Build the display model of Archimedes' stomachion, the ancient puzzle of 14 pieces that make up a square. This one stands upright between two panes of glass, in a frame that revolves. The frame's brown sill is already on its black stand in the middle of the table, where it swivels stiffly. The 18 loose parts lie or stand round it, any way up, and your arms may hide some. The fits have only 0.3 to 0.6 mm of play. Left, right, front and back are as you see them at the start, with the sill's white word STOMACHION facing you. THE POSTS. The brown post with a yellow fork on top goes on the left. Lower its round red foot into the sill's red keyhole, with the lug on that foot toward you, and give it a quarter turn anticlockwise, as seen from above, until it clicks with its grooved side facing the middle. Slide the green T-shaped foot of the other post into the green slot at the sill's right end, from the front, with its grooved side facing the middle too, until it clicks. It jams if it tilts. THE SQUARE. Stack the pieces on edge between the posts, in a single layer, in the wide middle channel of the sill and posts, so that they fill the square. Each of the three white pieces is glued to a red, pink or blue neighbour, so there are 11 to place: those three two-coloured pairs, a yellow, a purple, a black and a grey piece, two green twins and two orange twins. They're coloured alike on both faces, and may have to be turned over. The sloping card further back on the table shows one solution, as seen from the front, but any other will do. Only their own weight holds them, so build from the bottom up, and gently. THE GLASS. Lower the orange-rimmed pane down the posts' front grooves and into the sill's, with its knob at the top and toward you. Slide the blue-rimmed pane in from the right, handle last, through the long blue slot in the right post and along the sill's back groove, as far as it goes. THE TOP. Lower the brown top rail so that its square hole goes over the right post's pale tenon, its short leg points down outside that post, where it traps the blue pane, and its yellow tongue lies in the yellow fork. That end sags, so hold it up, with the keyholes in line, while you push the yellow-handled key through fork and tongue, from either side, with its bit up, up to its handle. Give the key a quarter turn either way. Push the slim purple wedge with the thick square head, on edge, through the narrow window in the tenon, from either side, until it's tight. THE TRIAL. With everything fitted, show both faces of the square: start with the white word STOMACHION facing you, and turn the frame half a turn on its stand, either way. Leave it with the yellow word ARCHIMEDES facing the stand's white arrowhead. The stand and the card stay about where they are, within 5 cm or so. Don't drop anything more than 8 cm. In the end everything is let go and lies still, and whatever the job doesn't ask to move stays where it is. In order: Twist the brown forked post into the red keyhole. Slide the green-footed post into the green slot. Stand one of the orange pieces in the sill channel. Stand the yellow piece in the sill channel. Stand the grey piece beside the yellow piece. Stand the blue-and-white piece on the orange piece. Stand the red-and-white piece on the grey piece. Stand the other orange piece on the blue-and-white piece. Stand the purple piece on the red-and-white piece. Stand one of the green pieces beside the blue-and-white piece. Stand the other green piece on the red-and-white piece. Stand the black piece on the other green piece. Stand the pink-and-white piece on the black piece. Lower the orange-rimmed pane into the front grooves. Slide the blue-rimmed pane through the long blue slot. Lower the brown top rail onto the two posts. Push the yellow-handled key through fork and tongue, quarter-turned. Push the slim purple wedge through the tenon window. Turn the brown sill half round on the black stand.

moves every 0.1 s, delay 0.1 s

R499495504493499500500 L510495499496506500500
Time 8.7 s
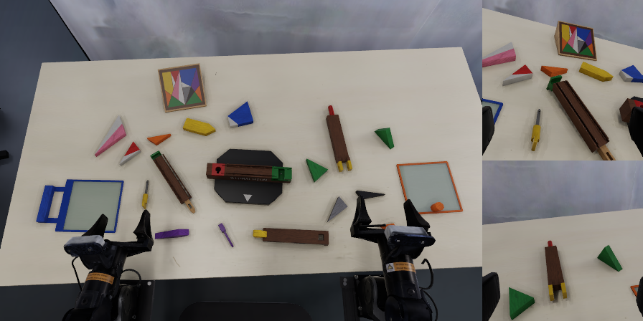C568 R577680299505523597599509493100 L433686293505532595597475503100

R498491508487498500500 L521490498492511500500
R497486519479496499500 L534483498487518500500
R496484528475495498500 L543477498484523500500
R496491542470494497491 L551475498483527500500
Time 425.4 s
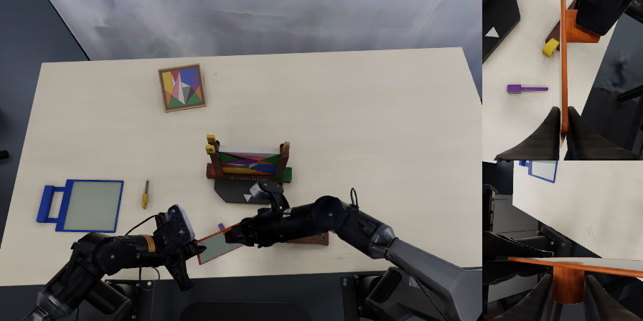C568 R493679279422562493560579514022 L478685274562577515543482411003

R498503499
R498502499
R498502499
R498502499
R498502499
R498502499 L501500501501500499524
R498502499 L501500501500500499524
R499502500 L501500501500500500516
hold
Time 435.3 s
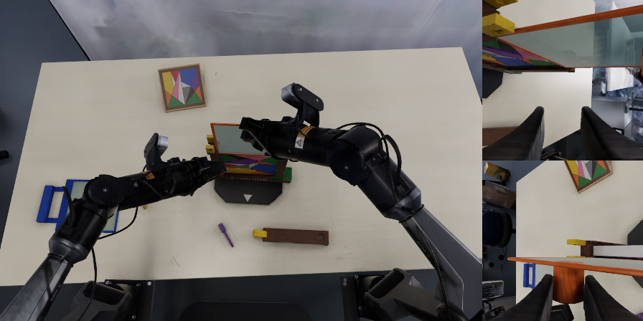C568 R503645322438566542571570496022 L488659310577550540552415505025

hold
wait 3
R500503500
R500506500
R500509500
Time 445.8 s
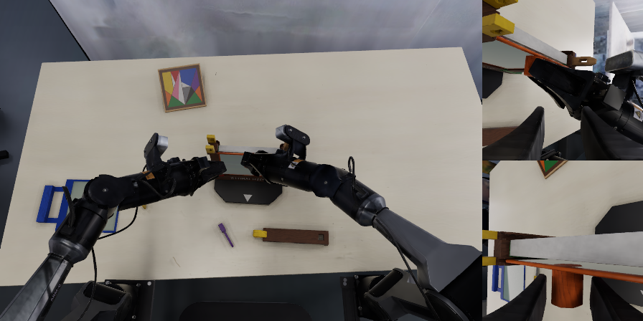C568 R503681322437566542571571495031 L488659310577550540552415505025

R500497500
R500497500
R500497500
R499498500
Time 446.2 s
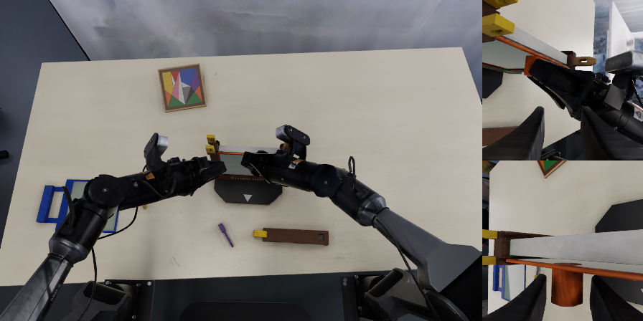C568 R503681322437566541570571495031 L488659310577550540552415505025

hold
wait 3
R500501500
R500501500500500500507
R500501500499500500507
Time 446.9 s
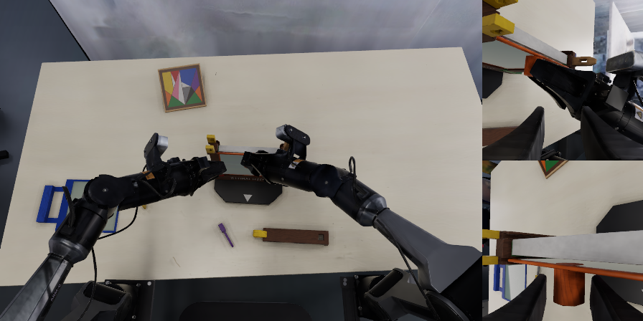C568 R503681322437565542570571495032 L488659310577550540552415505025

hold
hold
hold
hold
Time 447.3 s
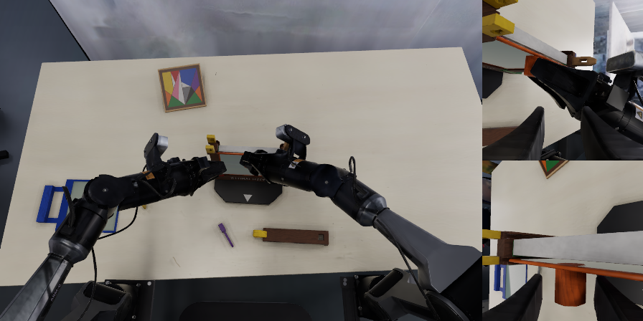C568 R503680322437565542570571495037 L488659310577550540552415505025

R506496496 L491506511501500505500
R511490493 L483513522503500510500
R518486489503498498500 L471521533504501516500
R522486486506496496500 L463527537505503521500
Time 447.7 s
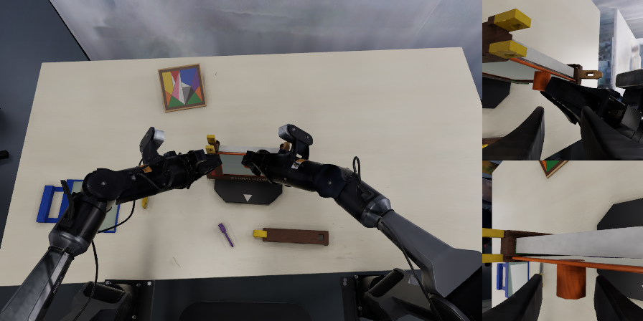C568 R505678321436565541570572494037 L484661316573553543556417506025

R531487480509494493500 L453531537504504523500
R539488474512491491500 L447534535503505525500
R548491466517488486500 L442535531500505524500
R553494459521486482500 L439534528499505524500
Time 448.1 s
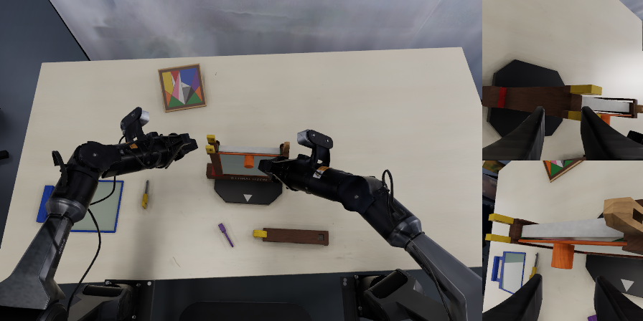C568 R515672315437564545573568506037 L468670329559567544574433503025

R551501458521486480500 L436533523497505523505
R547507459520486479500 L434533519496506522505
R538512466516489482500 L432533513494506520508
R530514471514491484500 L431532509493506519505
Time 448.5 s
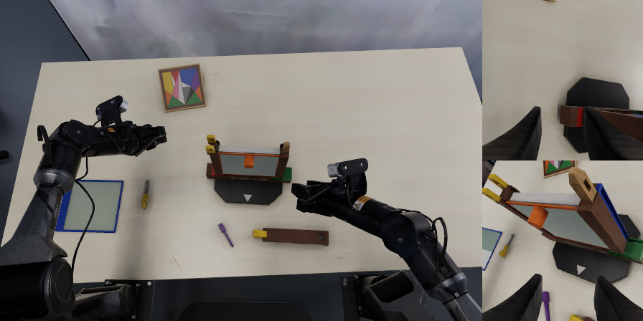C568 R532670303442563551581549532037 L447681338543581540588452502031

R518512483508494489500 L430531503491505518507
R509508492504496494500 L429530500491505518505
R503504497501498497500 L428529495489506517508
R501504498 L428528491489506516505
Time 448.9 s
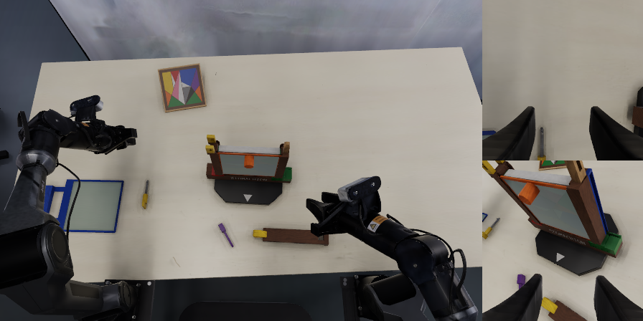C568 R538672297445563555583536542037 L424691340528591532595470503040

R500503498 L428527486488505514505
R500503499 L429526482487505513500
R500503499 L429525477486505512500
R500502499 L430524473485505512500
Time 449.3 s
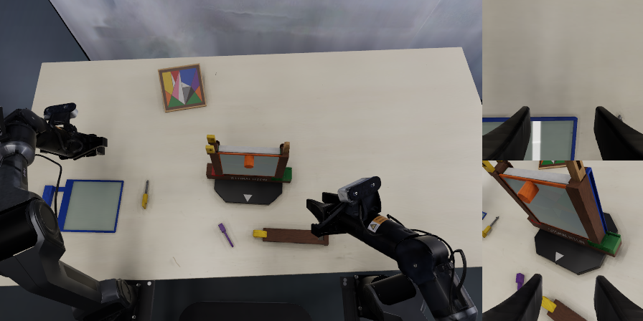C568 R538672297445563555583536542037 L400700337515597520599484502046

L432523469485505511500
L433522466484505510500
L440519465485504508500
L447516466486504506500
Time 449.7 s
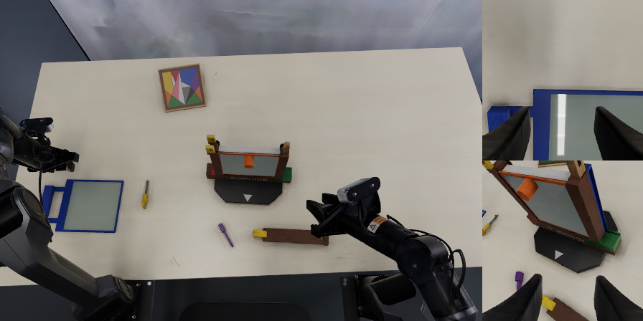C568 R538673297445564554583536542037 L378708328506600505600494501046

L458512469488503505500
L466509473489503504500
L481505481492503502500
L491502488495502501500
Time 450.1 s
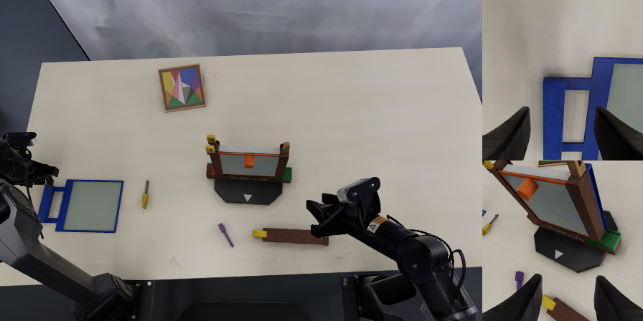C568 R538673297445564554583536542037 L365713320501600494600499499046

L498500493497502500500
L500499495497502500500
L500499495497502500500
L500499495
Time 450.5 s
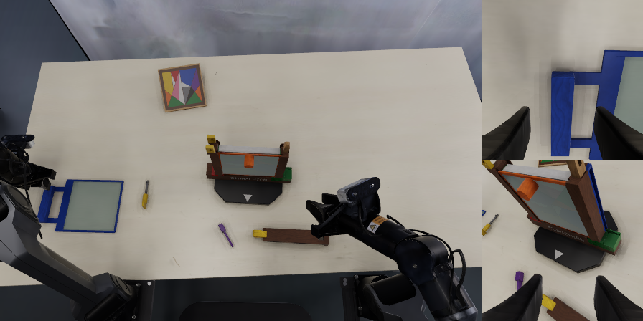C568 R538673297445564554583536542037 L363713318501600493600499498046

L500499495
L500499497
hold
hold
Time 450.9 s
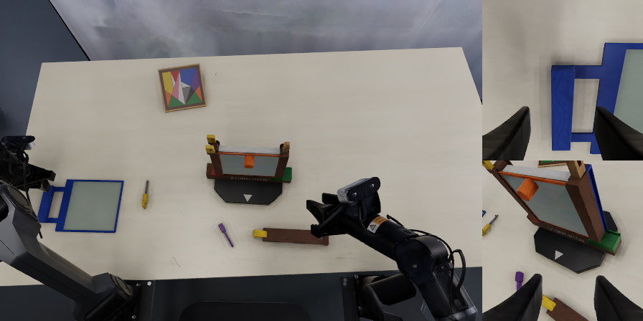C568 R538673297445564554583536542037 L363713317501600490600499497046

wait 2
L500509500
L499518499
L499517499
L499521498
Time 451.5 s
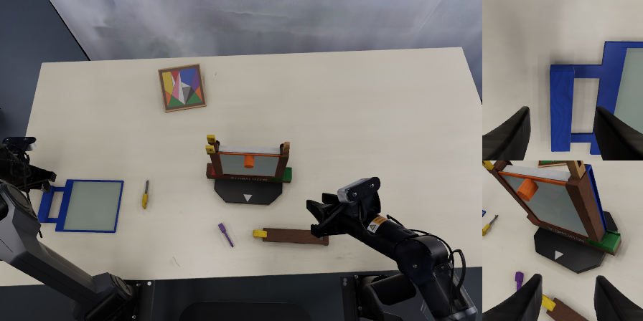C568 R538673297445564554583536542037 L364715317501599489600498497046

L499520497
L499520497
L499519497
L499514498
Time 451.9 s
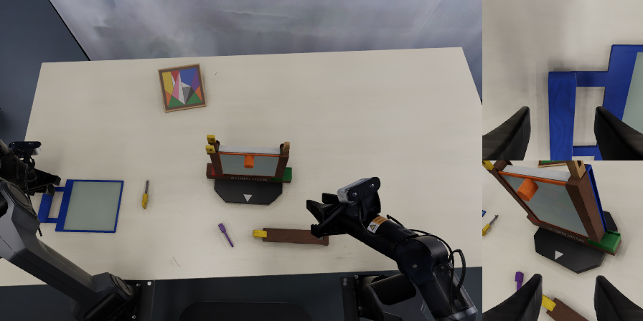C568 R538673297445564554583536542037 L364720316501599489600498497046

L499512498
L499512498
L499513498
L500513498
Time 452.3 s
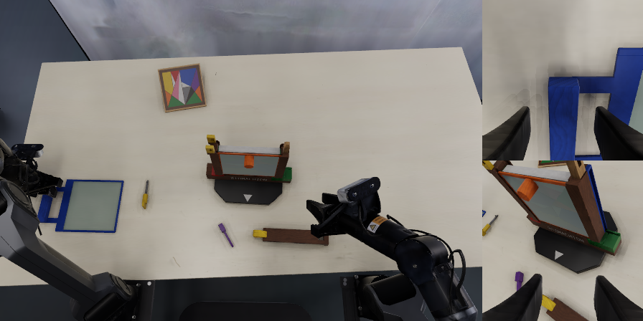C568 R538673297445564554583536542037 L363723316501599489600498496046

L500512497
L500510497
L499507498
L499505498500499501460
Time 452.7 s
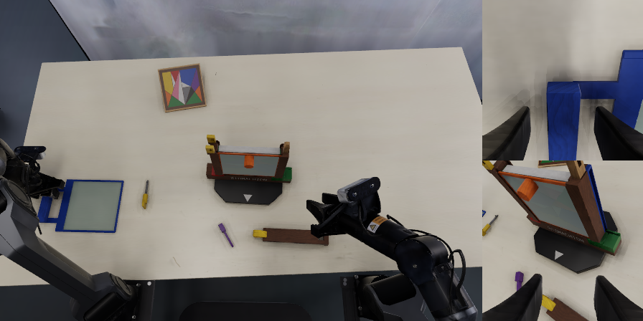C568 R538673297445564554583536542037 L364725316501599489600498496046

L499504499500499501460
L500504499500499501468
L500504499500499500479
L500504499500499500479
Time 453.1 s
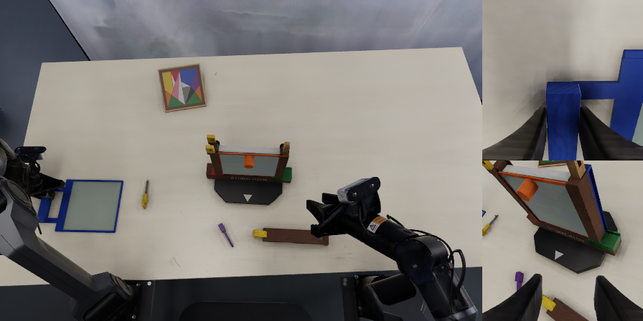C568 R538673297445564554583536542037 L363725315501599489600499496022

L500503499500499500479
L500503499
L500503499
L500503499
L500503499
L500503499
L500503499
L500503499
L500503499
L500494499
L501485500
L502476500
L502467501501500500490
L512458510504504503490
L522454518507507505490
L537451527511510507490
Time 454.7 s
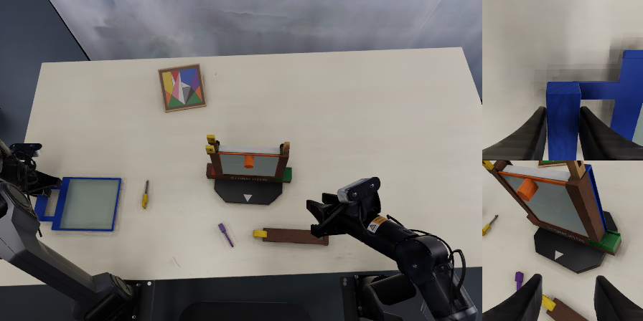C568 R538673297445564554583536542037 L364718317498600491600501495022

L550452530513512508490
L557453529516514509490
L560453529518514509490
L564455523520513507490
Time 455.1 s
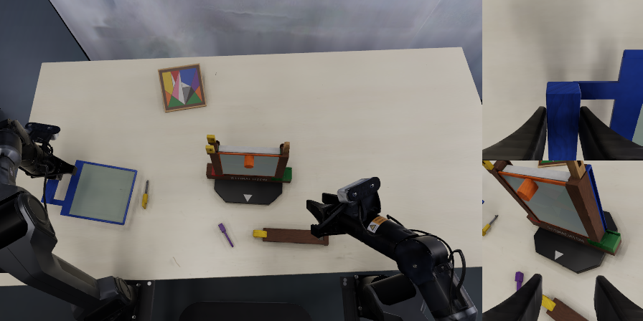C568 R538673297445564554583536542037 L379705325489599504598512482022

L566457518520512505490
L570464508519510501490
L573469501517507497490
L573478491514502492490
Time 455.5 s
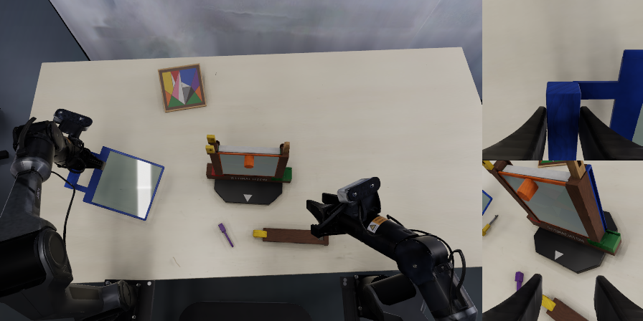C568 R538673297445564554583536542037 L400694330485596525593522472022

L575484483512498488490
R497503495501494495500 L572493474507492483490
R494506490501487491500 L570499467503489481490
R492509483503479485500 L564505460497484479490
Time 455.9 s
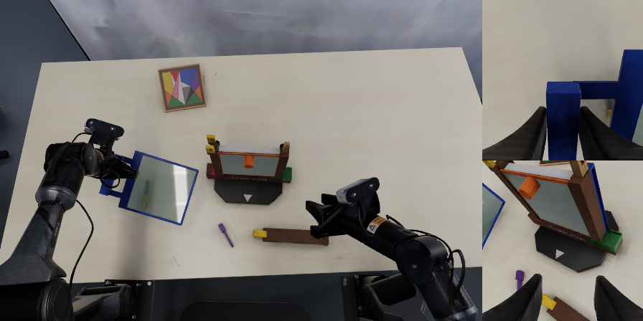C568 R537673296445565553583534544037 L423692323494594533595515475022

R491511479504473481500 L561509455493481478490
R491512476505469478500 L559511452489480479490
R494513475505467476500 L559512449486480480490
R497513475506466475500 L564508455487483483490
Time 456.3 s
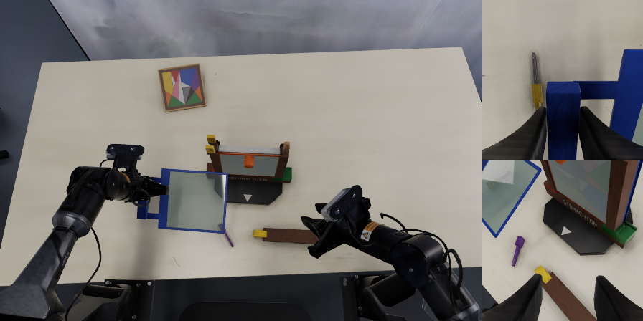C568 R535676289445572542572515568037 L442697310507596526600495493022

R499513476506465475500 L569505461489487486490
R502513478507465475500 L574498476495495489490
R504512480507465476500 L578493488501501491490
R506512483507466476500 L581489499507507492490
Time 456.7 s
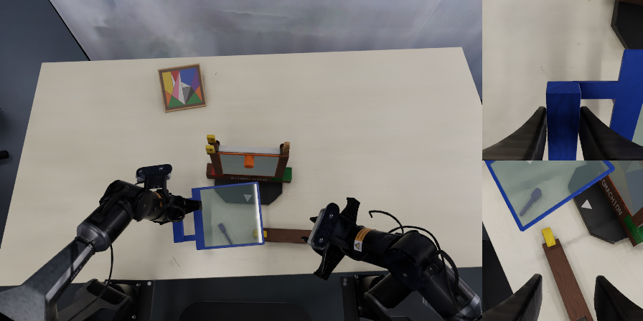C568 R534680281451582530542492590037 L462700298515598516599484504022

R507511486508466475500 L584485505511510491490
R507510490508466475500 L583485501511510490490
R507510493508466475500 L583486495509509488490
R506510496508466475500 L579493485504501485490
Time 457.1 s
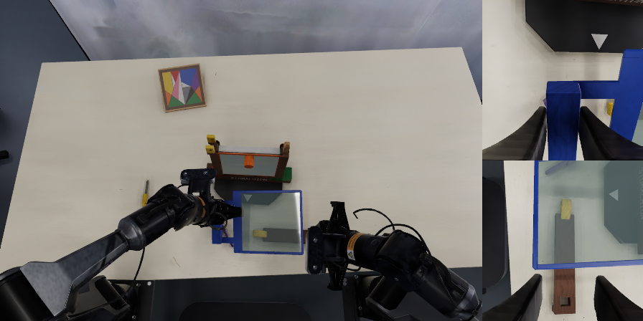C568 R536683277463590523502476597037 L487700297523595521597478492022

R505510498508466476500 L576499478499495483490
R503509501509466476500 L551507483493482483490
R501509503509466475500 L529512490488472484490
R498509505509466475500 L511512498486468486490
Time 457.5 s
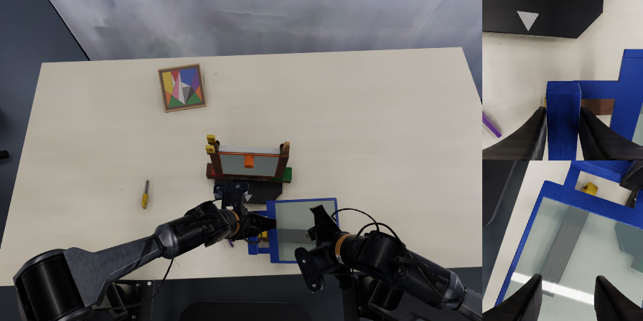C568 R537686276478595522460470587037 L505704291533592522594467499022

R495509506509466475500 L501513499485468488490
R492510507509466475500 L499509501488474491490
R490510507509466475500 L499506503491477492490
R487511507509466476500 L503500504495486493490
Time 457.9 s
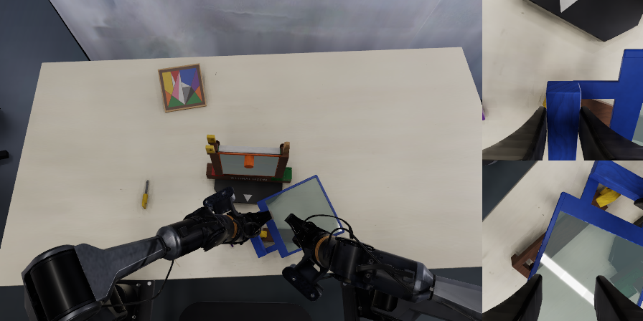C568 R534689278492596528424476561037 L504710290533592519586462534022

R485512506510466476500 L506496504498492494490
R482513505510466476500 L508493504500497496490
R479514504510466476500 L508492504501498496490
R477515503510466476500 L507492504501499496490
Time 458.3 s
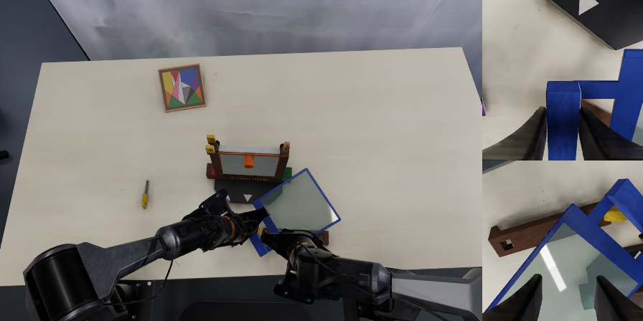C568 R528693279503593538403493525037 L503712290534592519582461543022

R476515501510466477500 L507491504501499496490
R475516499510466477500 L507492504501499497490
R474516497510466478500 L506493503
R475515496510468480500 L505494503
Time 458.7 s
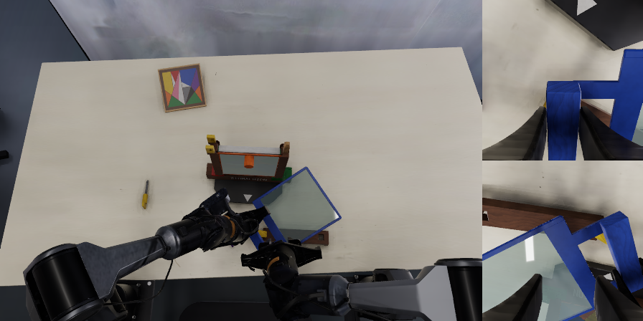C568 R520698278508586550402516488037 L504711290535592519581460544022

R476514495509471482500 L503495502
R481512495508477485500 L502497501
R484510495507481487500 L501498500
R491506498505488491500
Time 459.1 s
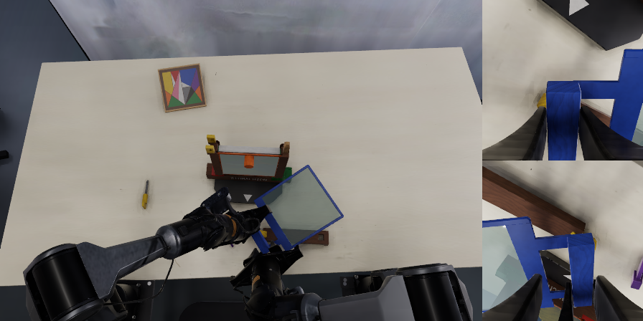C568 R513703276505580560414534461037 L505711291536591520580459543022

R496503500503494494500
R499501502502498496500
R500501502501499497500
R501501502501499497500
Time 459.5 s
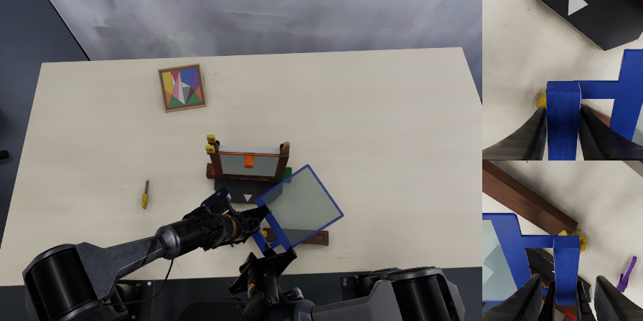C568 R510704274503579562419538456037 L505710291536591520580459544022

R502501502501499497500
R501500502
R501500502
R501499502
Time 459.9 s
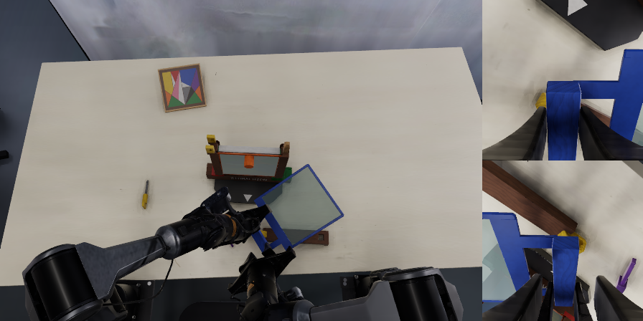C568 R510704274504578562420539455037 L505710291536591520580459544022

R502499502
R502499502
hold
hold
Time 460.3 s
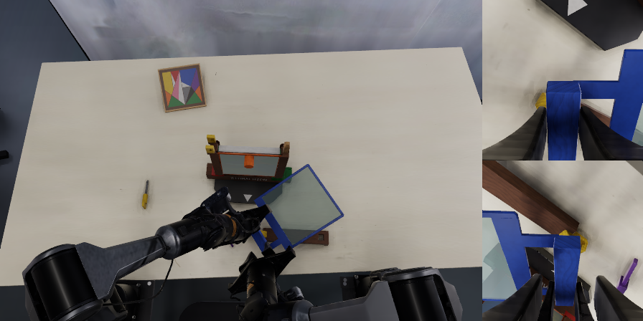C568 R511704275505578562420540455037 L505710291536591520580459544022

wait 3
R501506504
R502511508499500501500
R502511507
R501513506
R500513505
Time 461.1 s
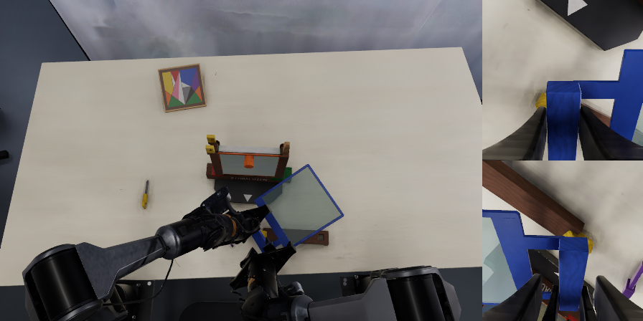C568 R511706277505578562420541455037 L505710291536591520580459544022

R501514506499499502500
R501512505
R500511504
R500510503
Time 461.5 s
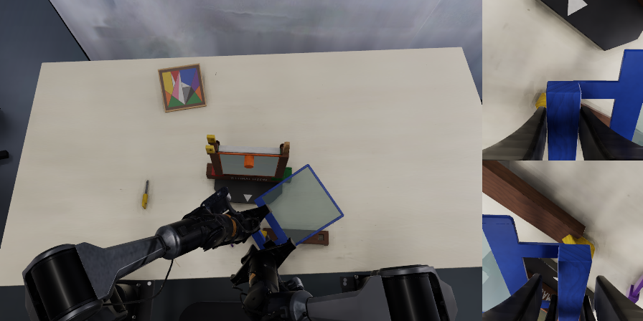C568 R511709280504578562420540455037 L505710291536591520580459544022

R500511503
R501511504
R501509502
R500506500499500501462
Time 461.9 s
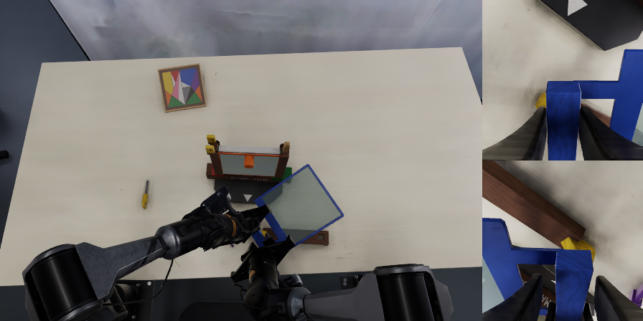C568 R511711281503578562420540454037 L505710291536591520580459544022

R500504499499500501462
R501504499499501501477
R501504499499501500479
R501504499499501500479
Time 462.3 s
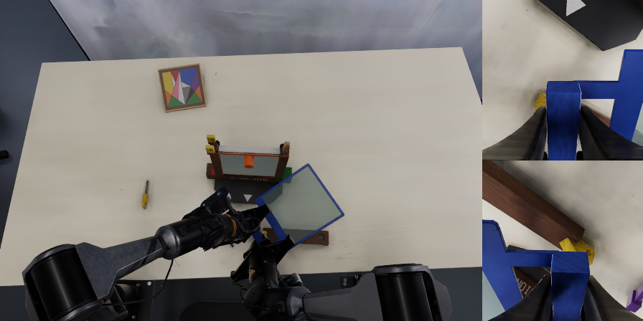C568 R511712282503578562420539454022 L505710291536591520579458544022

R501503499499501500479
R501503499
R501503499
R501503499
R501503499
R501502499
R502502500
R502501500
R502501500
R502502500 L500500501
R502501500 L500501501
R501501499 L500501501500500500519
R502501500 L500501501500500500519
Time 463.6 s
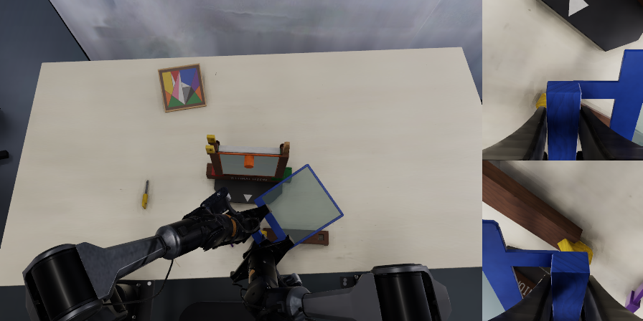C568 R511712281503578562420539454022 L505710291536591520580459544023

L500501501500500500515
R499496500 L499502500
R498494501 L498503499
R498494501 L499503499
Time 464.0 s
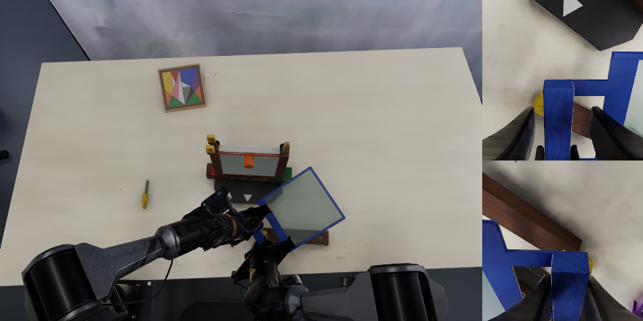C568 R512714281504580560419538455022 L505710291537591521579458543039

R498494501 L499503499
R498495501 L495496498
R497495501 L492488497
R497496501 L487482499501502501500
R497497500 L482480502503504501500
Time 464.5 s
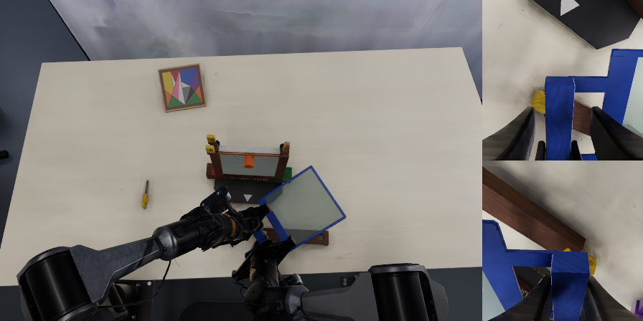C568 R512713282505579561420539455022 L505707291538590521579457543039

R500493506500505506490 L474476507506508501500
R503489511499512510490 L467474510509512501500
R508484517499521516490 L457470509514516502500
R513482521498528520490 L451467508517519502500
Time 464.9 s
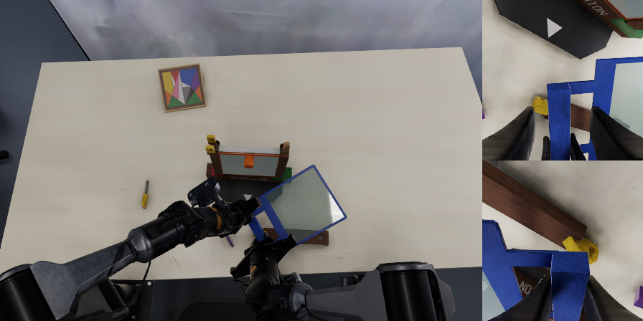C568 R512710283503579561415534460022 L498697295542587526581451532039

R517481523498533523490 L448466504522521502500
R521481523497535525490 L448467501524523503500
R523481522497536525490 L452472495527523505500
R524481521498536526490 L455475491528523506500
